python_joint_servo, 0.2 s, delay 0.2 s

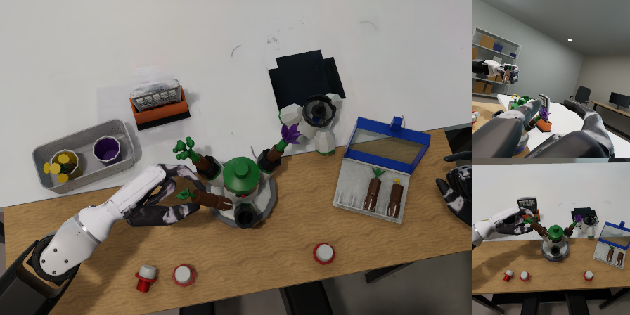R joints 0 -28 -17 -22 36 5 11, 389 -285 251, 41 85 33, 81 -51 28, 29, tips 1 94 168, 0 142 179, -12 94 122, -29 102 125, -46 105 121. L joints -45 52 -45 -12 -46 -1 -9, 402 87 258, -35 -92 -20, 85 -40 34, 20, tips -2 108 157, -3 154 161, 11 110 106, 31 106 108, 49 108 108. Camera 181 63 1005, 34 -5 -94, -15 -99 0
right.servo_j([0.002, -0.483, -0.302, -0.381, 0.635, 0.094, 0.187])
right.gripper.move(0.029)
right.move_thumb(0.001, 0.094, 0.168)
right.move_index(0.000, 0.142, 0.179)
right.move_middle(-0.012, 0.094, 0.122)
right.move_ring(-0.029, 0.102, 0.125)
right.move_little(-0.046, 0.105, 0.121)
left.servo_j([-0.777, 0.912, -0.778, -0.209, -0.796, -0.019, -0.151])
left.gripper.move(0.020)
left.move_thumb(-0.002, 0.108, 0.157)
left.move_index(-0.003, 0.154, 0.161)
left.move_middle(0.011, 0.110, 0.106)
left.move_ring(0.031, 0.106, 0.108)
left.move_little(0.049, 0.108, 0.108)

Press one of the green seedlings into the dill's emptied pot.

right.servo_j([0.007, -0.503, -0.281, -0.375, 0.649, 0.074, 0.167])
right.gripper.move(0.034)
right.move_thumb(0.001, 0.094, 0.167)
left.servo_j([-0.819, 0.964, -0.834, -0.334, -0.522, 0.051, -0.090])
left.gripper.move(0.000)
